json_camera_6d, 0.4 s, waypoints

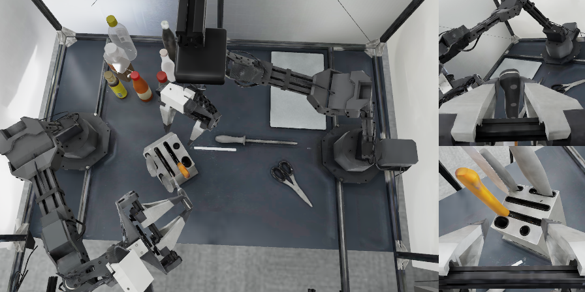R -103 -28 767, -38 79 48, -86 -50 15, 62. L -70 110 561, 77 -54 35, 50 84 21, 23. Camera 1037, 0 -26 -96
{"right": {"position": [-0.103, -0.028, 0.767], "rotation": [-0.355, 0.357, -0.864, -0.855, -0.497, 0.146], "gripper": 0.062}, "left": {"position": [-0.070, 0.110, 0.561], "rotation": [0.410, -0.018, -0.912, 0.495, 0.844, 0.206], "gripper": 0.023}}

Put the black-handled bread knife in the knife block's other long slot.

{"right": {"position": [-0.103, -0.027, 0.767], "rotation": [-0.355, 0.358, -0.864, -0.856, -0.496, 0.146], "gripper": 0.062}, "left": {"position": [-0.073, 0.109, 0.571], "rotation": [0.408, -0.022, -0.913, 0.490, 0.849, 0.198], "gripper": 0.000}}
